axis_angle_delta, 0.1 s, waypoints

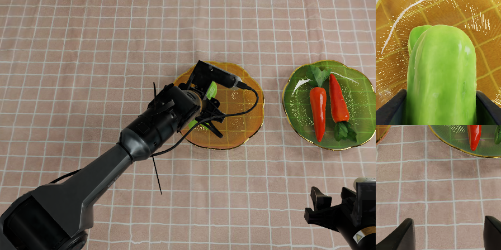R 210 -294 153, 58 0 -81, -1 -100 -1, 51. L 427 -44 95, 40 -20 -89, -47 -88 -1, 46. Camera 154 -27 745, 31 2 -95, 1 -100 -2

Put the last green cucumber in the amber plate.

right position: 0.0 0.0 0.0; rotation: 0.62 0.78 0.09 0.2; gripper: 5.2
left position: -1.0 -7.6 -4.6; rotation: 0.03 0.01 -1.00 15.8; gripper: 0.0
